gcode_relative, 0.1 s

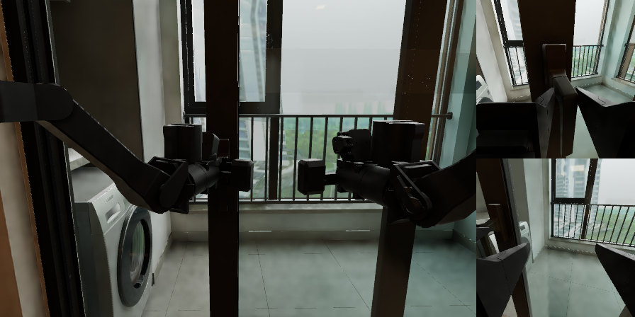R 423 -186 232, 96 26 -3, 26 -96 0, 86. L 485 32 218, 95 -32 -5, -32 -95 -1, 23. Camera -139 6 365, 98 -2 -20, -2 -100 0

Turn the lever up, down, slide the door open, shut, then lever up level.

T2 G91 G1 X-0.2 Y5.8 Z0.4 A0.1 B0.0 C0.5 S15.4
